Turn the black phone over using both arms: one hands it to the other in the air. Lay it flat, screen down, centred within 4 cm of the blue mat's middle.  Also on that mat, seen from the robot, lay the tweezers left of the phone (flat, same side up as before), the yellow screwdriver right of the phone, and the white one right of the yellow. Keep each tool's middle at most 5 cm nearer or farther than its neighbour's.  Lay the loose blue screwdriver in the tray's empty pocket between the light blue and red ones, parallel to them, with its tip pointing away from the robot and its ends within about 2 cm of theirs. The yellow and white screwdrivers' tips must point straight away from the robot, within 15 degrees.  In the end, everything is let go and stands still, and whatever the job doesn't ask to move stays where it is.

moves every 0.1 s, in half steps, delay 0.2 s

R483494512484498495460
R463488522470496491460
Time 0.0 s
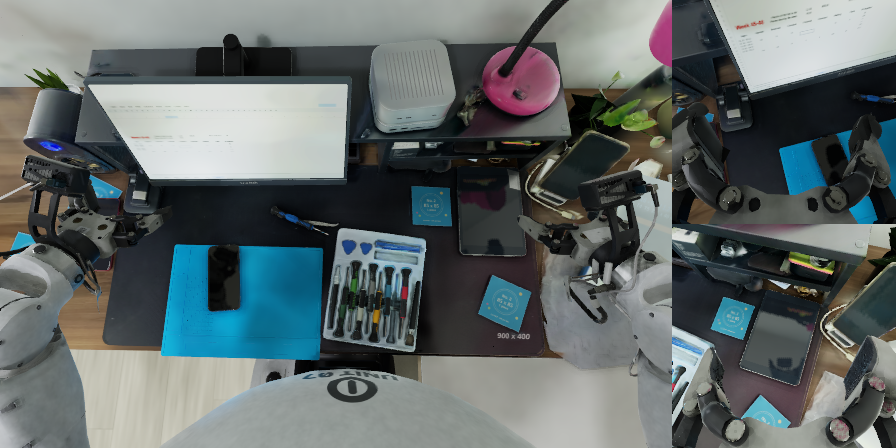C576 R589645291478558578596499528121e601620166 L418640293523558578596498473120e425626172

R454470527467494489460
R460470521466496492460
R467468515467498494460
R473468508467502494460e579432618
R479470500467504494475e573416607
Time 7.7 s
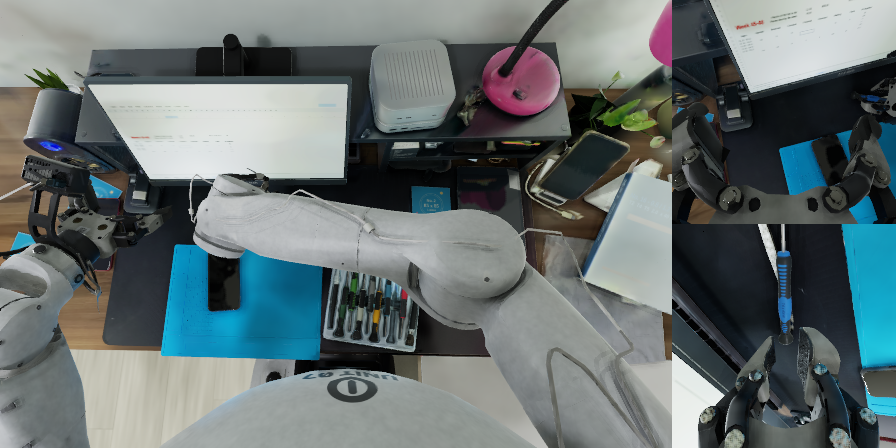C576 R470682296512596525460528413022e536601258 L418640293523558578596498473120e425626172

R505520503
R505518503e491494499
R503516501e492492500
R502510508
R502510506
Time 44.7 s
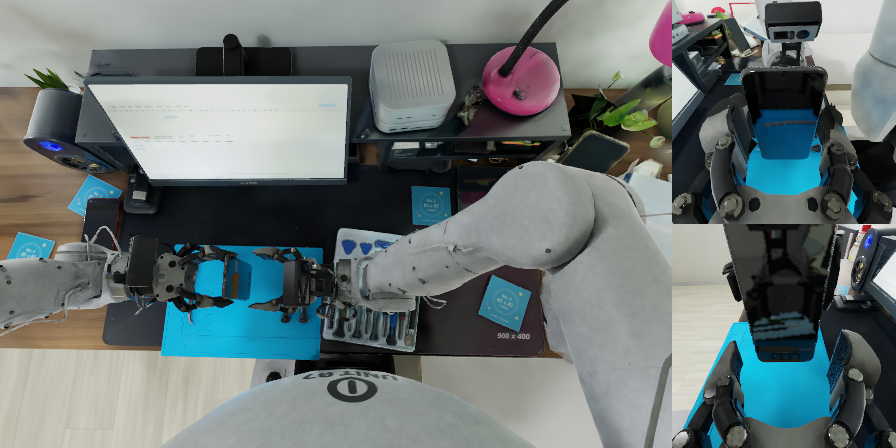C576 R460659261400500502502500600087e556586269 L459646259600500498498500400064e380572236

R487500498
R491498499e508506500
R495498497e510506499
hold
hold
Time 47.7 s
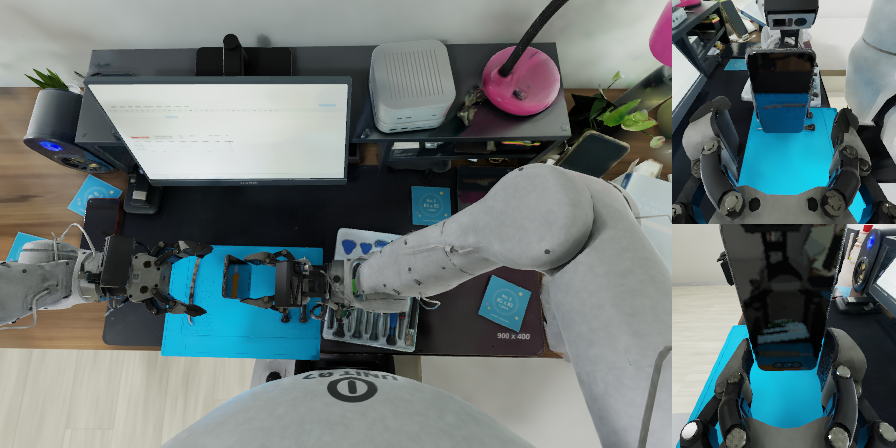C576 R457659261400500502502500600066e556587269 L448646259600509498498499400089e376568229

R503508495500506479490 L449488512505498522500
R500508494501508477490 L454484512505498522500
R503518495502512468490e504468505 L443488505502500533500
R503516489502512466490e502466506 L432484511505498536500
R505516494500514466490 L433480515507498536500
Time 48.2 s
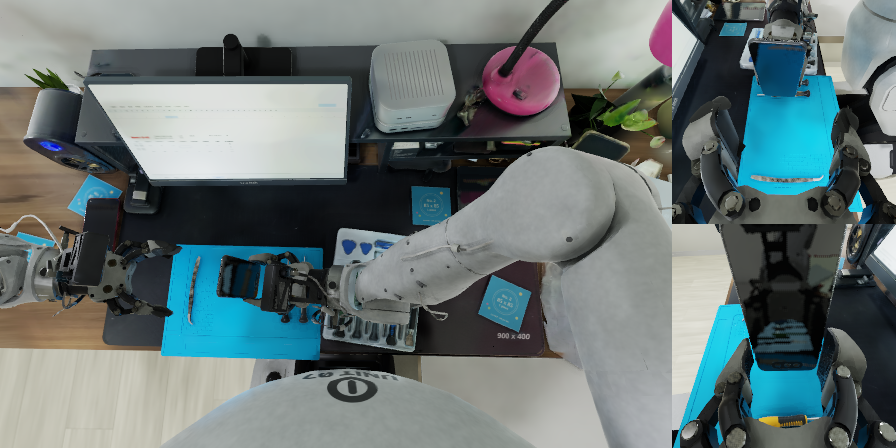C576 R458663261403522510510497599066e555580271 L435646258595532496497498400089e372564212

R504516492499512465490 L433482513505498536500
R501516489501510464490 L432482511505498536500
R501516489502510466490e480480498 L459490504502500520500
R501516489502510466490e482488497 L484498495499500509500
R501516491499510465490 L498502494
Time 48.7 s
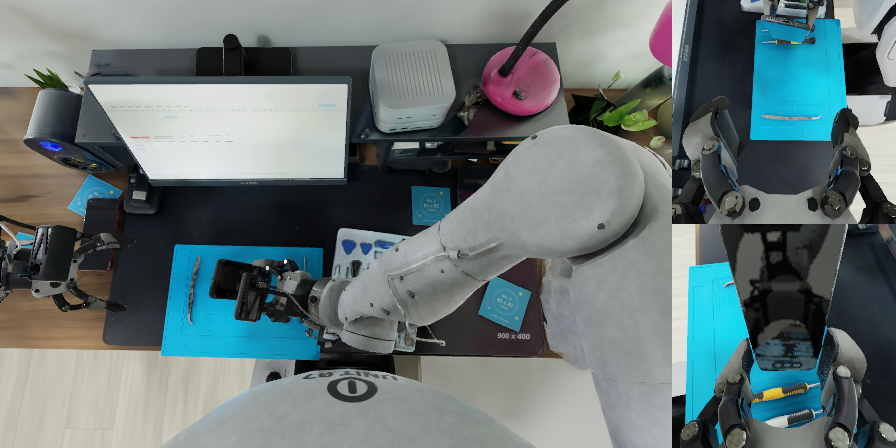C576 R460669260417552522520490597066e551572271 L418642261580560499498500400089e371563195

R499516490499508465490
R495514491499506465490
R494514494497504463490e461484489
R492510496495500464490e467488487
R491510497493498464490
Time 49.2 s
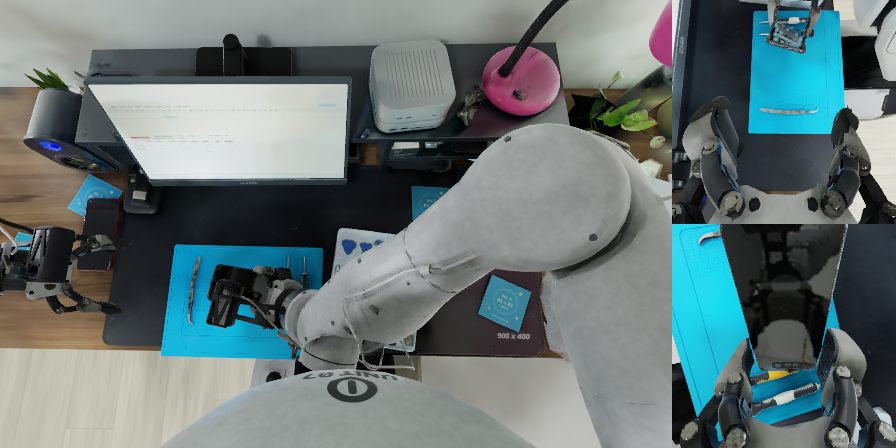C576 R462675258442577527524484596066e542567269 L417643260579562498498500400089e371561195

R486508496491494465490
R485506498489494466490e466502486 Le500490506
R485506500487492466490e476520491 Le500488508
R484508495484492469490
R484508495484490469490
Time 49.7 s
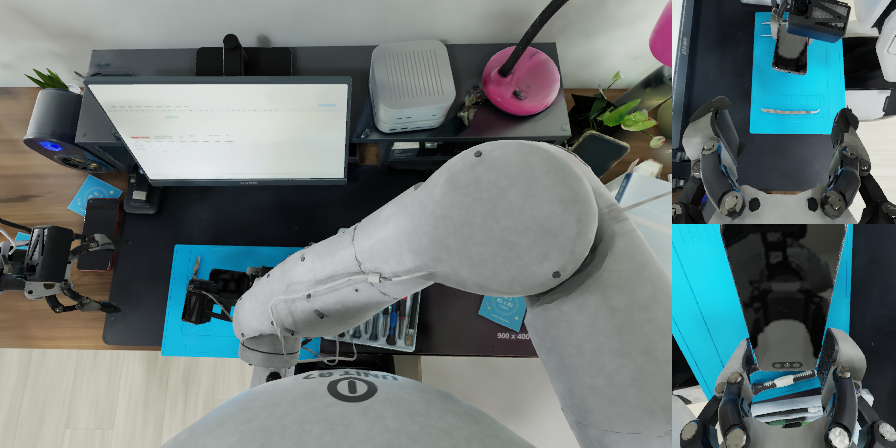C576 R461678257470594518514486598066e533565265 L417642260579562499499500400089e371560195

R484506497483490467490e489584491
R485522492486494475490e496604489
R486534488488500487490
R493536485489500491490
R494528489493498492490e497568478
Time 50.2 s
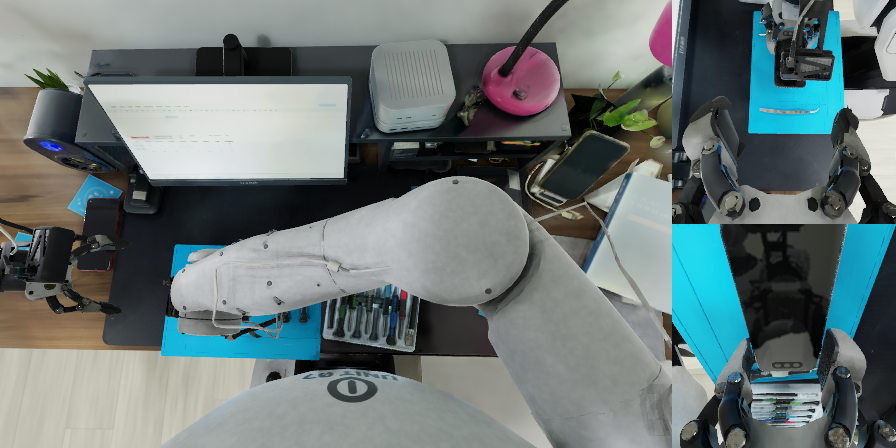C576 R458681257495600505503495600066e529579262 L417642260579562498498500400089e371559195

R494518489494498494490e498552482
R496516487493502498490
R498514494
R501514496
R501514496 Le500490508
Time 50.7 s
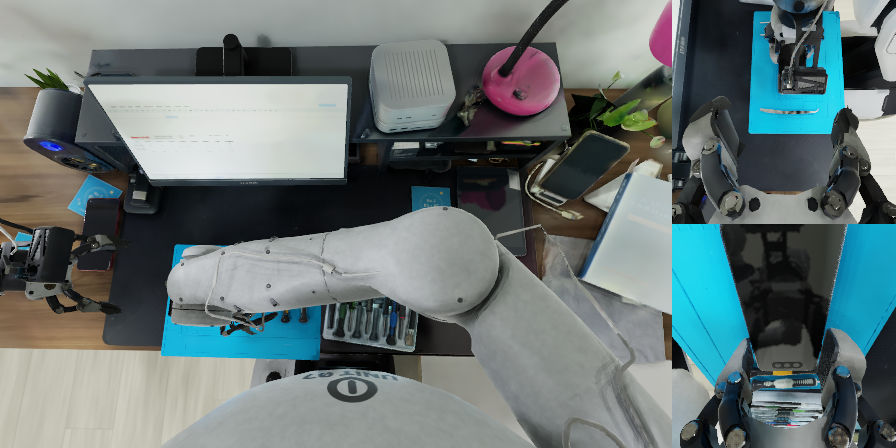C576 R457687256500600500503500600066e528592258 L417642260579562499498500400089e371559195

R501514496e505526490 Le500488508
R501512496e505528490
R501510491
R500504494
R501502497
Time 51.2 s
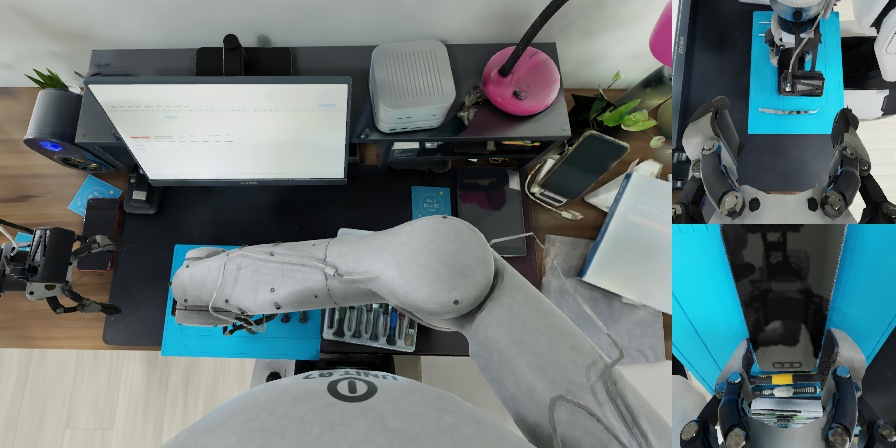C576 R457690256500600501502499600066e529596256 L417643260579562498498499400089e371558196

hold
hold
hold
hold
hold
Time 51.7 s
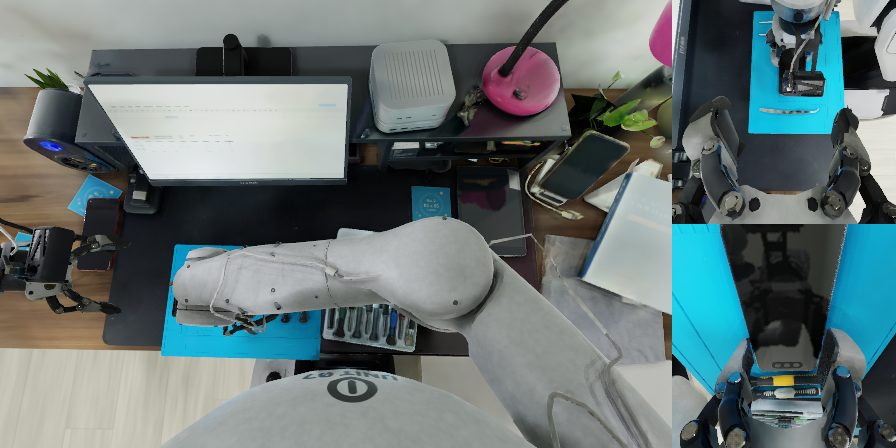C576 R457690256500600500503500600066e529596256 L417642260579562499498500400089e371558196

R499500498500498500520
R499500498500498500520
R500500500500500500517
hold
hold
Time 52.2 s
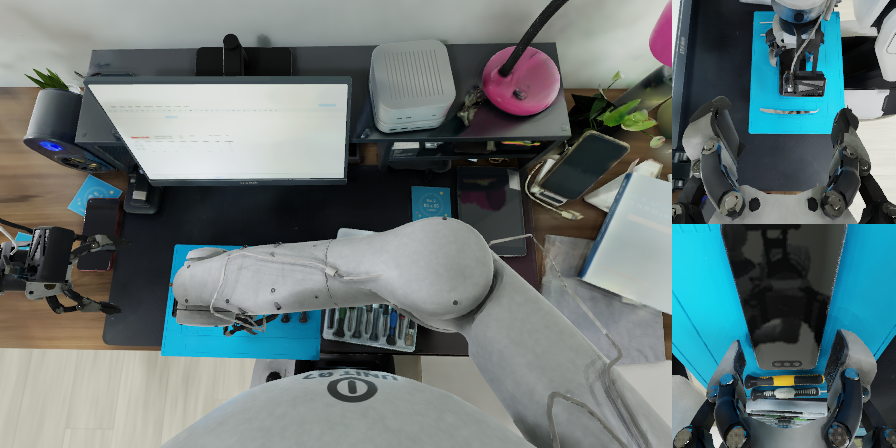C576 R457690256500600500502500600082e529596256 L417642260579562499498500400089e371558196

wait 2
R500482500
R500466500
R499454503
R501452504
R530438507502500508500
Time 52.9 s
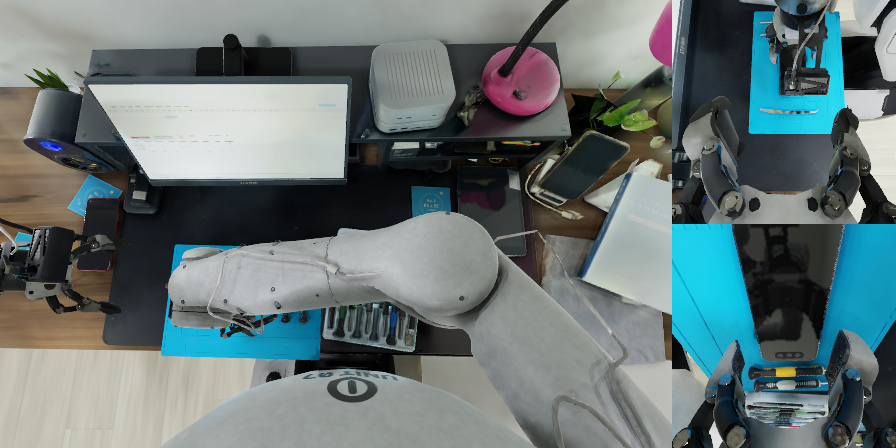C576 R457686255500600500502500600084e531594258 L417642260579562499498500400089e371558196

R558424511501500516500e604472557
R574416515502498520500e627466557
R573414511500498521500
R572414509500498521500
R573416513502500518500
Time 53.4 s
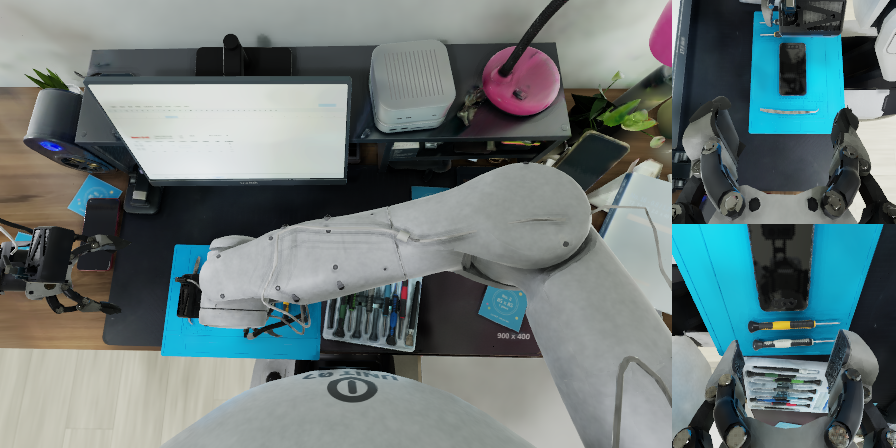C576 R468669256490599500502500600084e548588267 L417642260579562499498500400089e371558196

R544448507502500512500
R512480505
hold
hold
hold
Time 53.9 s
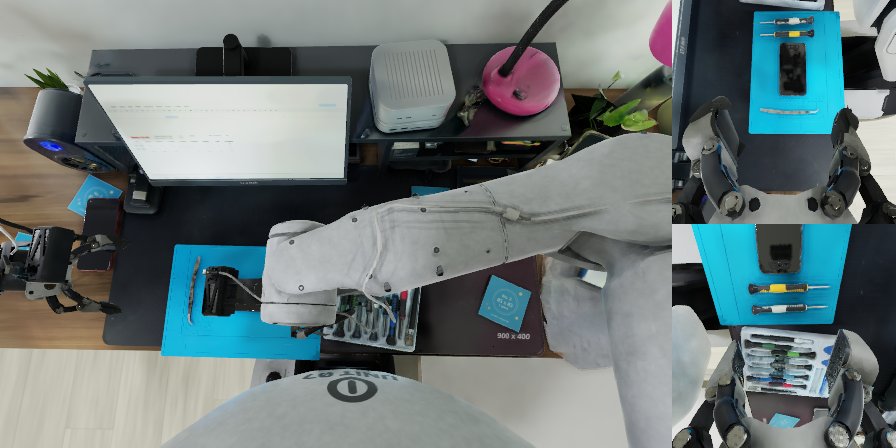C576 R479657257479598501501500600084e568582271 L417642260579562499498500400089e371558196

hold
hold
hold
hold
hold
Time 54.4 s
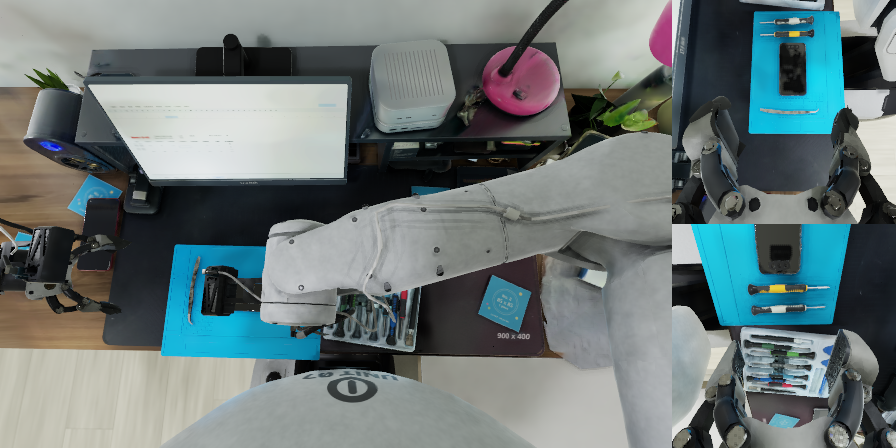C576 R479656257479598501501500600084e568581271 L417642260579562499498500400089e371558196

hold
hold
hold
hold
hold
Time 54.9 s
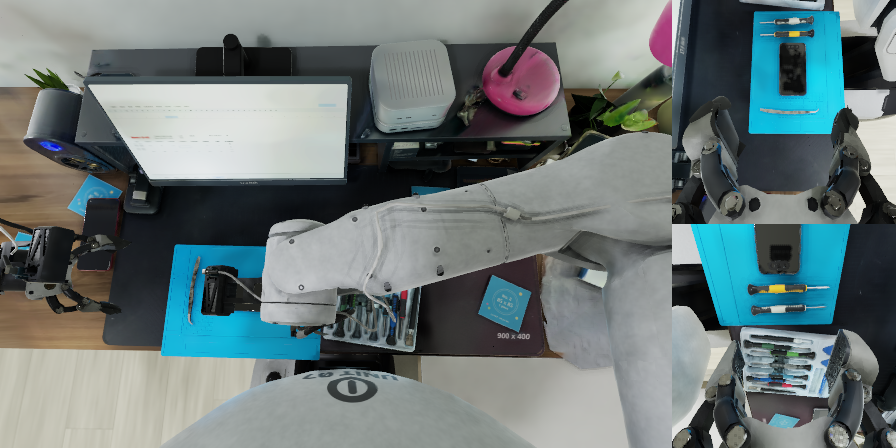C576 R479656258479598501501499600084e568581271 L417642260579562499498500400089e371558196

hold
hold
hold
hold
hold
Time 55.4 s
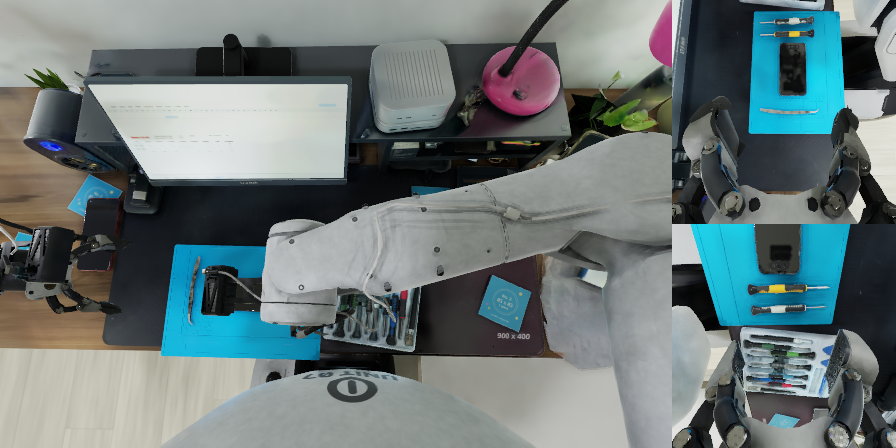C576 R479656258479598501501499600084e568581271 L417642260579562499498500400089e371558196

done
